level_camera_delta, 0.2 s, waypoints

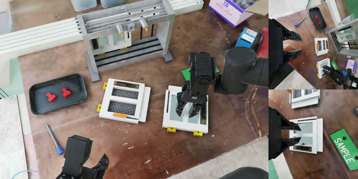R 197 754 281, -3 98 -17, 99 0 -15, 32. L -112 649 106, 15 82 55, 96 0 -26, 43. Camera 783, 0 89 45, 100 0 0

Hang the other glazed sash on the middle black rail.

R499508498500500500468 L500500500500500500501
